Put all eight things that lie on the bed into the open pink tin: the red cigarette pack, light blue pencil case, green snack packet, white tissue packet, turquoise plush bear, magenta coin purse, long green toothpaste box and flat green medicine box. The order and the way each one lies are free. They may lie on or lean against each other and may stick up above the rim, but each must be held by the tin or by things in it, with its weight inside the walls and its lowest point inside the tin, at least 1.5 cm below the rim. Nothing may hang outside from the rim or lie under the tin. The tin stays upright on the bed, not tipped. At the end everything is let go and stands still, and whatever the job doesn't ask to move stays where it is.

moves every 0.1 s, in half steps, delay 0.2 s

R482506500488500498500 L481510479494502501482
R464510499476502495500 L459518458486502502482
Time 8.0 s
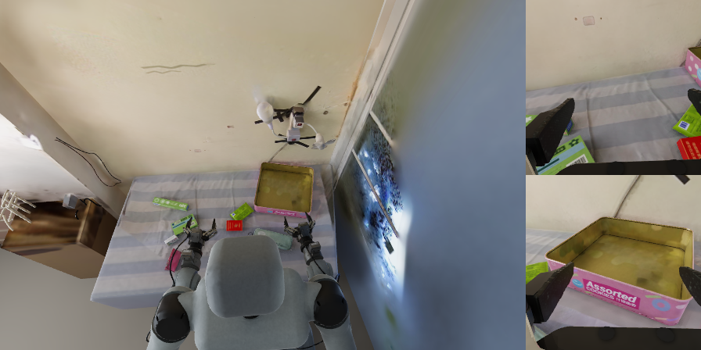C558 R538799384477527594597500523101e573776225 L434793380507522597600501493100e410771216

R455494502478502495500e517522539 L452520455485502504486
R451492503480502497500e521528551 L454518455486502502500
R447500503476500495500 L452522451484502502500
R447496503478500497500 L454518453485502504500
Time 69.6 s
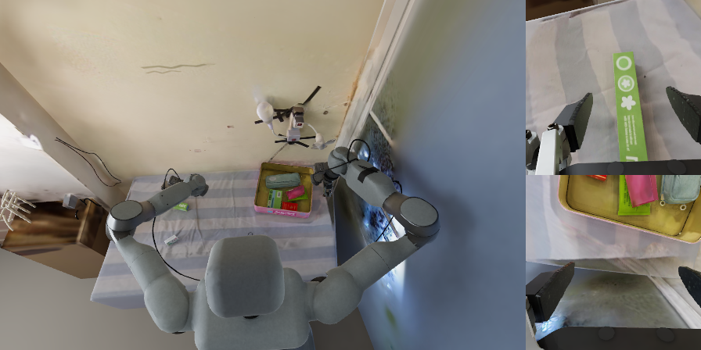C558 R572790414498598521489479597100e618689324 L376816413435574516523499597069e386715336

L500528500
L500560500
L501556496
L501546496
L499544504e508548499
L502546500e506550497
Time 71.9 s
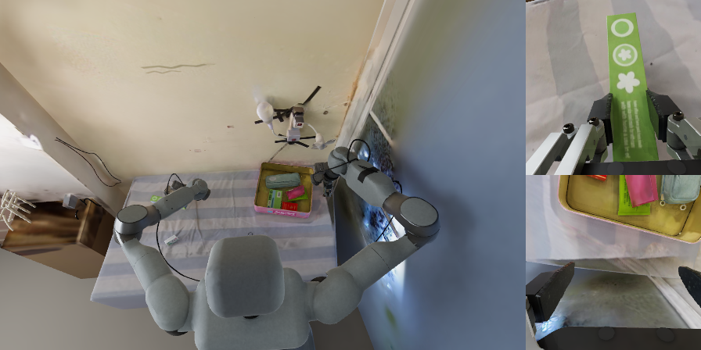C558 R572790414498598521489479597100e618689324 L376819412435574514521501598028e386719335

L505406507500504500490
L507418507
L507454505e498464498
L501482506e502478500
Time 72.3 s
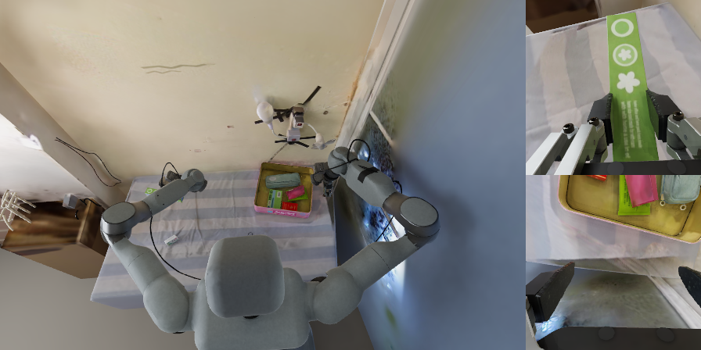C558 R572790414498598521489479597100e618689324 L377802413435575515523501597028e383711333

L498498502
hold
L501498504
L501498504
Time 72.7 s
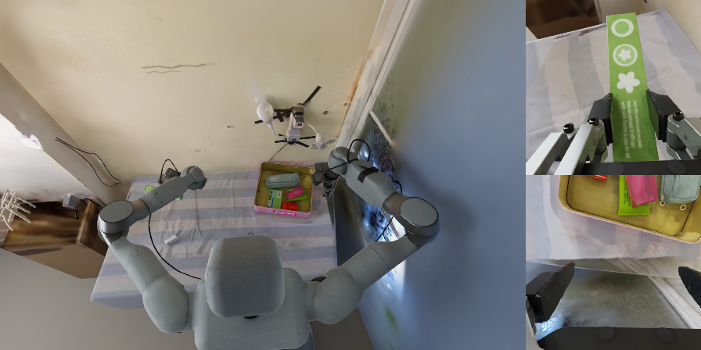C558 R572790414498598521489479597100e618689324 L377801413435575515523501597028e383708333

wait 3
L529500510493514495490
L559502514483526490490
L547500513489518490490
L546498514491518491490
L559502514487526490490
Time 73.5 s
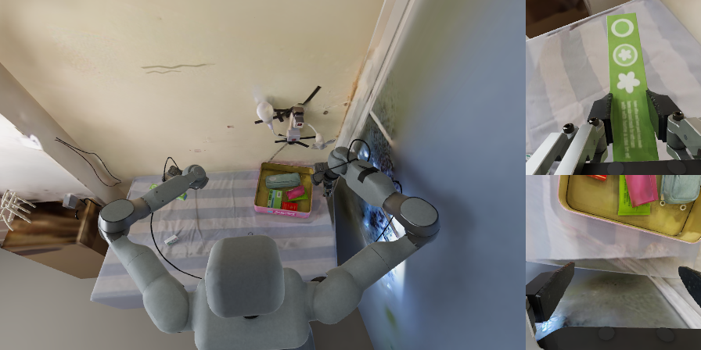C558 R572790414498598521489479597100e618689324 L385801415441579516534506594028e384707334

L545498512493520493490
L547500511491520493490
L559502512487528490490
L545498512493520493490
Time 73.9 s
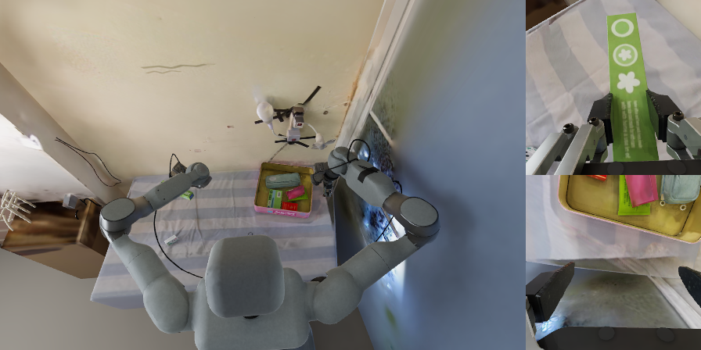C558 R572790414498598521489479597100e618689324 L394802417448583518548512587028e385707335

L547498513493520493490
L561504514489528490490
L547500513493520493490
L543498512495520495490
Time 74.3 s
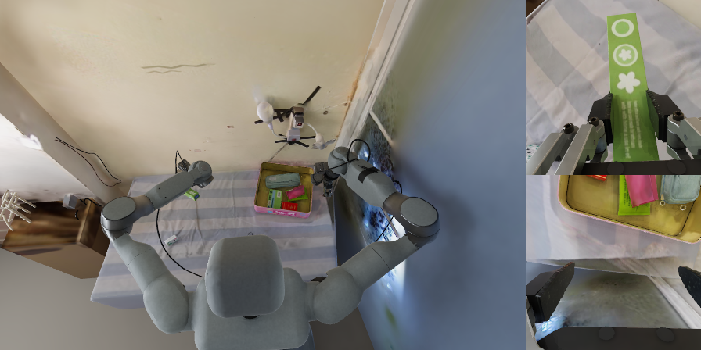C558 R572790414498598521489479597100e618689324 L405803419457588521564514575028e386706336

L559500514491528493490
L547500511495520493490
L545498512497520494490e502514502
L557502514493530491490e503516505
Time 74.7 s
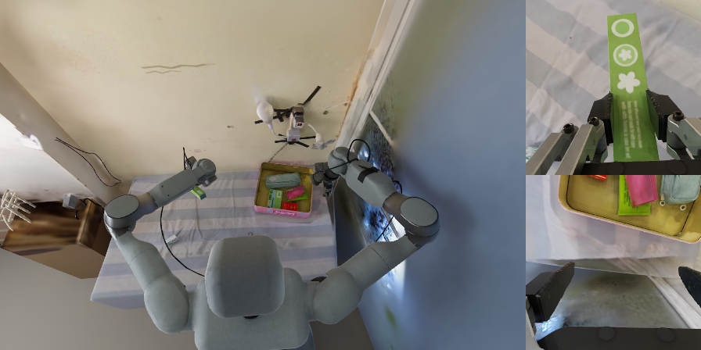C558 R572790414498598521489479597100e618689324 L415803422464591523575514564028e388706338

L547504509495520493490
L545502510495520493490
L559504512495530493490
L543500510497520494490
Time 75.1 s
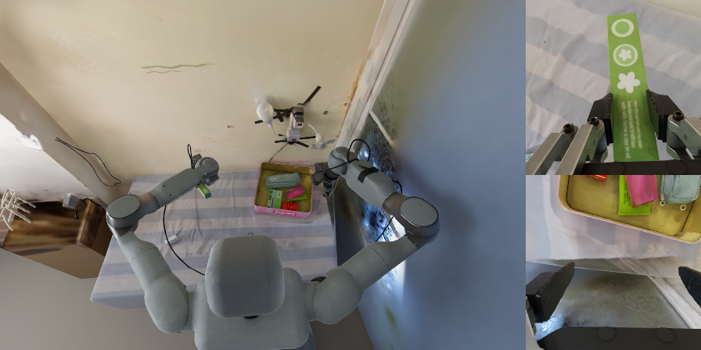C558 R572790414498598521489479597100e618689324 L424803424472593524586513550028e389708339

L545500510497522494490e503514505
L559502514497532494490e507516505
L545502508499520494490
L545502508499520494490
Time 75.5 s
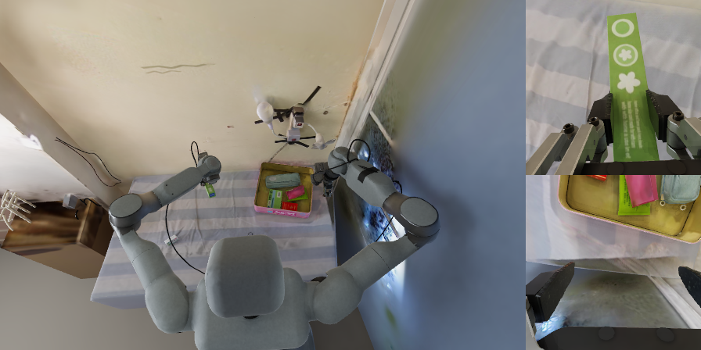C558 R572790414498598521489479597100e618689324 L435803427482595527595509531028e391709340

L559504514499530494490
L543502508499522496490
L543502508501522496490
L557502514501530492490
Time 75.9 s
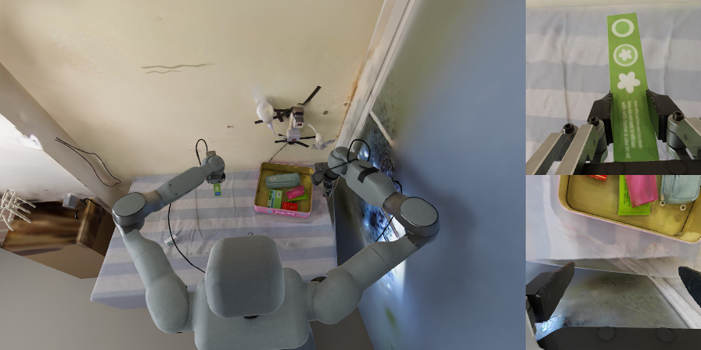C558 R572790414498598521489479597100e618689324 L446804429491595529599506513028e393710342

L545504508501522494490
L543502510501522496490
L559504512503530494490e522480513
L545502508503520496490e520470513
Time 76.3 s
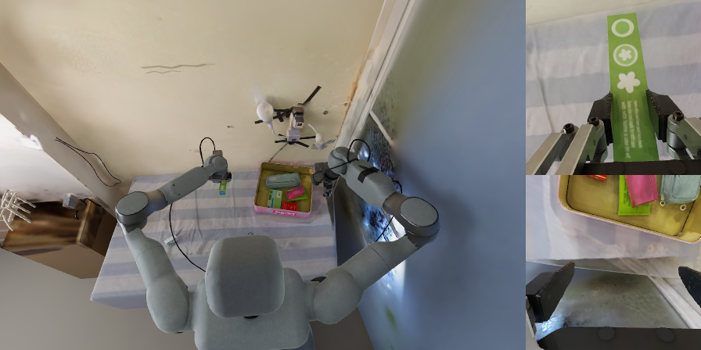C558 R572790414498598521489479597100e618689324 L454804431499595530600502497028e395709343

L535500509502522498490
L552500515505530495490
L541502508503520496490e523474511
L542506506505522497490e529468512
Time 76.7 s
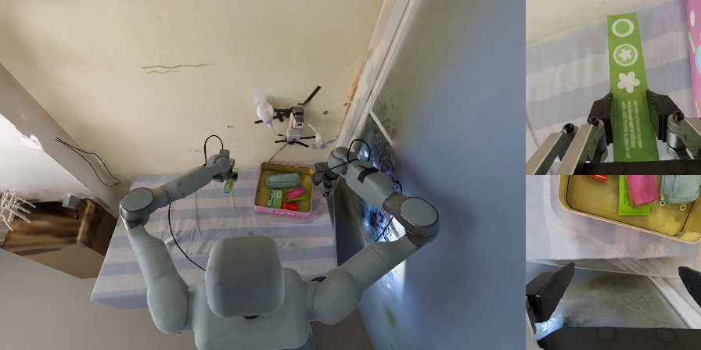C558 R572790414498598521489479597100e618689324 L467804433510594532597497476028e399705345

L552500519508530497490
L535502511504520499490
L541504510505520497490
L555506514509530495490e539470513
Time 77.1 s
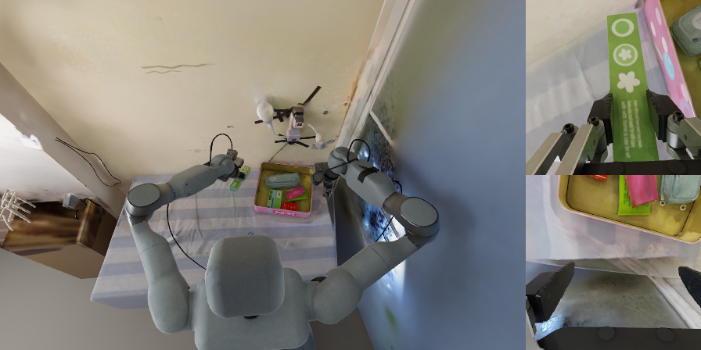C558 R572790414498598521489479597100e618689324 L477804436518593533592497460028e405701348

L544506506505520497490e541458514
L533504511508520501490
L548506521512528498490
L541508508506520497490e533486511
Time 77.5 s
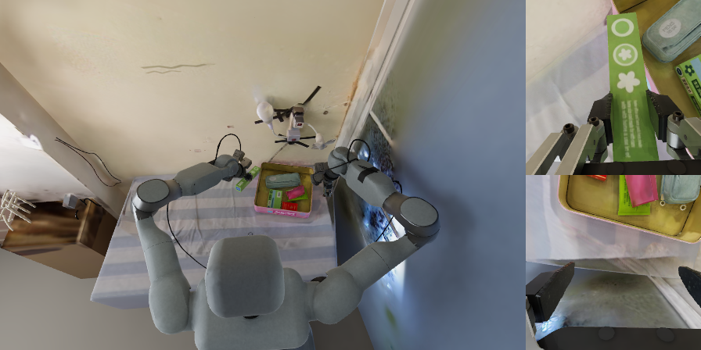C558 R572790414498598521489479597100e618689324 L485805438525590534584497447028e410698350

L542514506508518497490e537486511
L548510519514528498490
L537510509508520499490
L539514509508518497490
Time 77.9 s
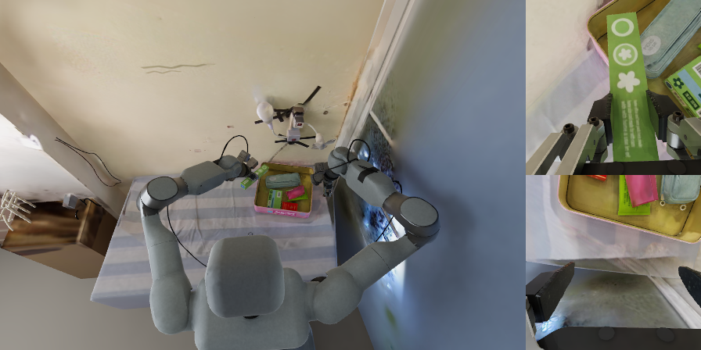C558 R572790414498598521489479597100e618689324 L497807440535587536572499430028e417698352

L556514516515526496490
L543514508508518497490
L541514508510518497490
L554512518519526497490
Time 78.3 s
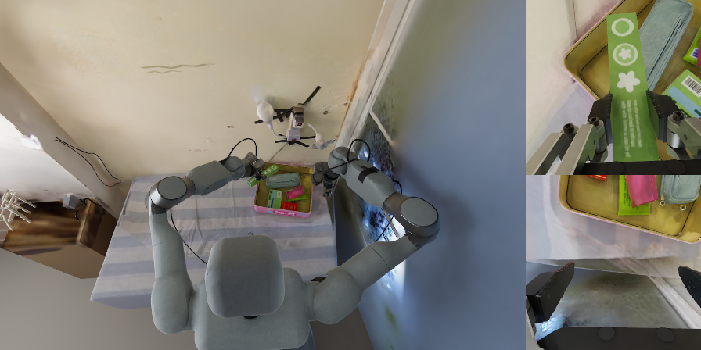C558 R572790414498598521489479597100e618689324 L507808442542583537561504421028e422701354

L544514506510518497490
L542516506510518497490
L552514517519524497490e519548507
L541516510512516498490e510548503
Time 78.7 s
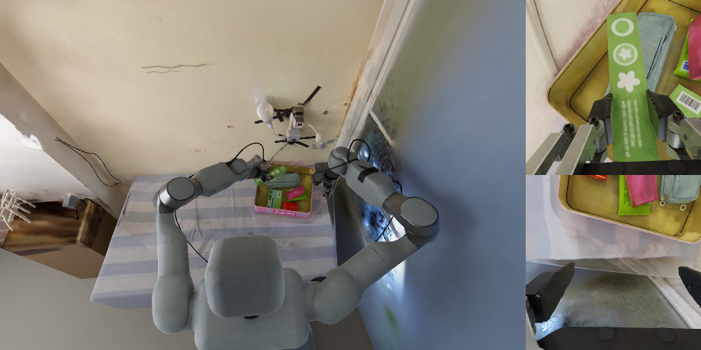C558 R572790414498598521489479597100e618689324 L517810445550578538547513413028e427706356

L538524505507512495490
L541528512513516496490
L531542508510512497490
L516550502504506501490
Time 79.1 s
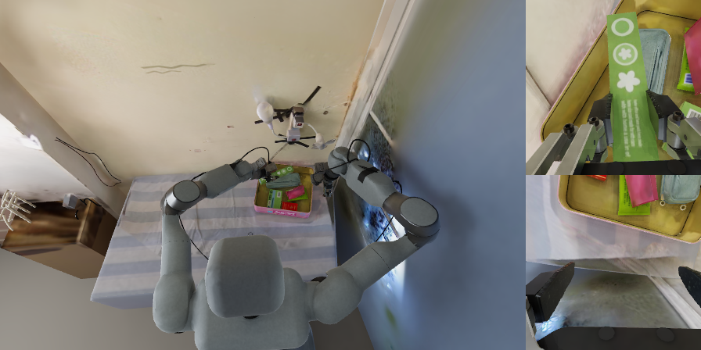C558 R572790414498598521489479597100e618689324 L525815446556573538537519409028e431714356

L504538503e503548496
L502528502e495542495
L502512500499498496519
L500504502500500498519
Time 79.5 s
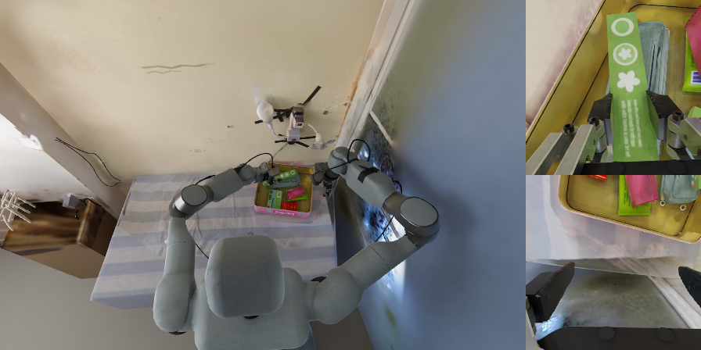C558 R572790414498598521489479597100e618689324 L527821447557573538535521409028e433720356

L498502500500500500517
L498502498500500500506
L500504498
hold
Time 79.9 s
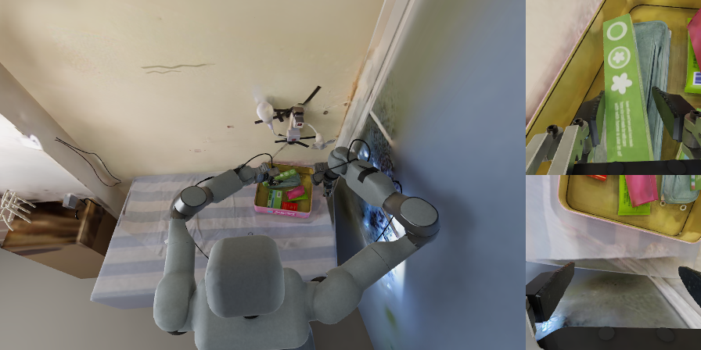C558 R572790414498598521489479597100e618689324 L527822447557573538535521409045e433722356

hold
hold
L500480498
L500458498
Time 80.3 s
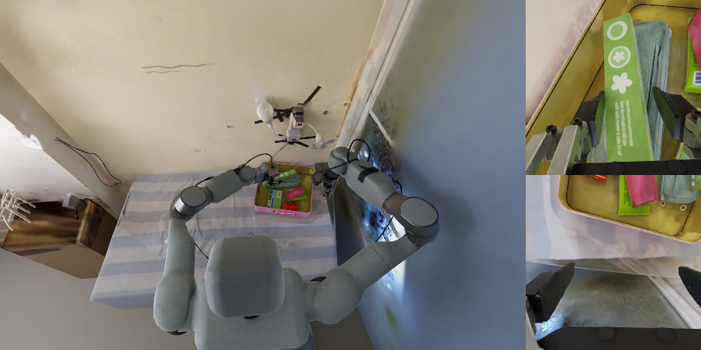C558 R572790414498598521489479597100e618689324 L527821447557573538535521409046e432720356

L500420502
L500400502
L498402500500500500506e464452495
L494416497500500500506e465464493
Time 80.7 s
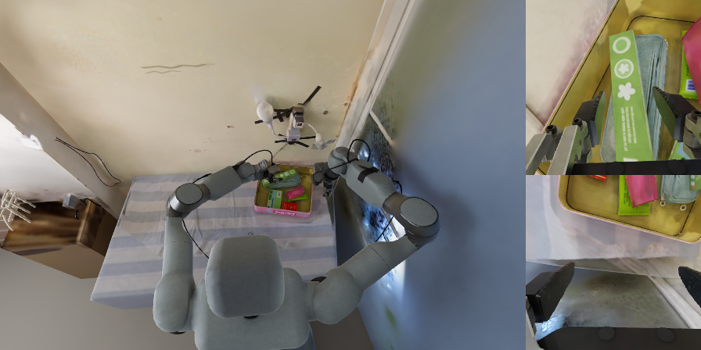C558 R572790414498598521489479597100e618689324 L526807447557573538535521409047e428714356

L499454494
L503482496
L501502496
hold
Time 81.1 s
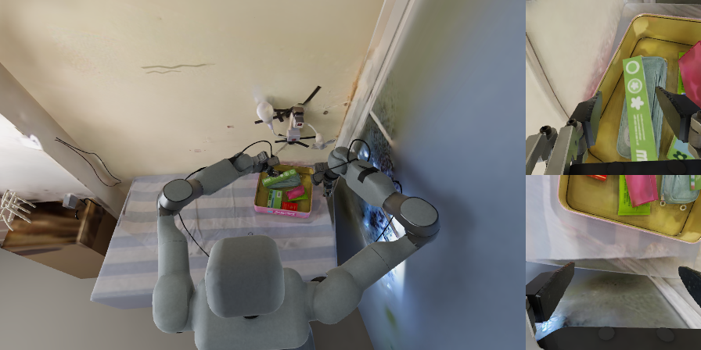C558 R572790414498598521489479597100e618689324 L526798446557573538535521409051e425709355

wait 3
L486504500500500502500e494496499
L447506503501500510500e480480495
L390508507503500519500e459458488
L333508507506498527500e440436478
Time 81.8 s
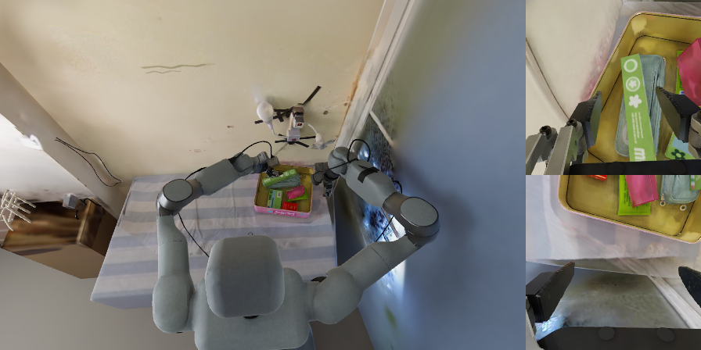C558 R572790414498598521489479597100e618689324 L522800446555574538534521409051e422706354

L282510498503496535500e424422465
L244508479499494538500e416412452
L213506456495490538500e408406435
L196506422489488535500e404408418
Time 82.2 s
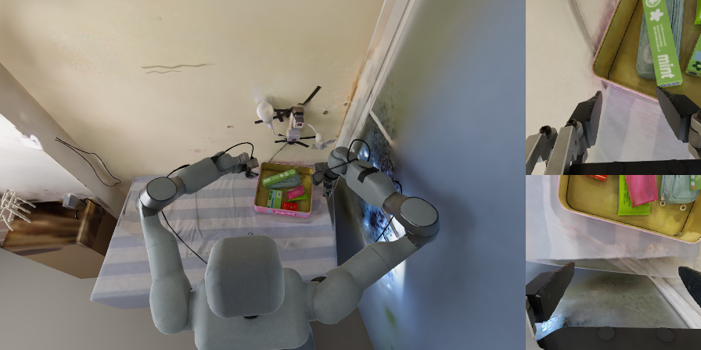C558 R572790414498598521489479597100e618689324 L481802446536584541531530410051e409694347

L201506384484484528500e402414404
L222510351481480522500e406424392
L260518320476478513500e413440385
L311526300475478505500e421458382
